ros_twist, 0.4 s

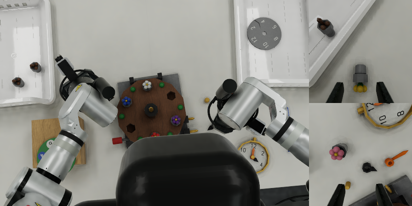R 282 -214 91, 0 0 -100, -85 53 0, 48. L 432 238 59, 49 33 -81, 55 -83 0, 49. Camera 134 10 1181, 18 -1 -98, -7 -100 0

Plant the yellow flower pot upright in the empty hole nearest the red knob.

right_twist: {linear: {x: 0.022, y: -0.125, z: -0.051}, angular: {x: 0.02, y: 0.01, z: -0.43}}
right_gripper: {position: 0.049}
left_twist: {linear: {x: 0.000, y: -0.001, z: 0.000}, angular: {x: 0.00, y: 0.00, z: 0.00}}
left_gripper: {position: 0.050}
